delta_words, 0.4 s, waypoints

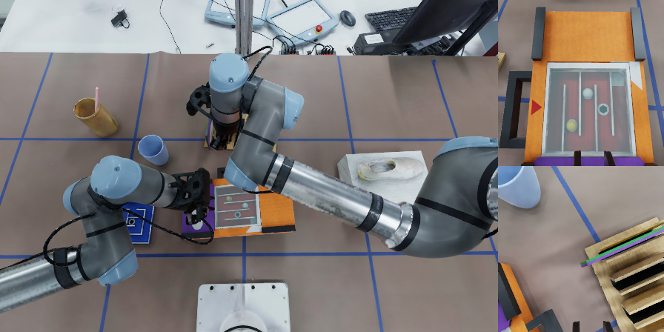R -58 689 336, -8 100 0, 49 4 87, 27. L -99 706 149, 46 89 3, 6 0 -100, 27. Camera 820, 2 94 35, 100 -2 0

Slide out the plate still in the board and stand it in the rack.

R right 37 down 14 near 60 tipaway 3 ccw 32 tipleft 3 open 1 L right 0 open 1
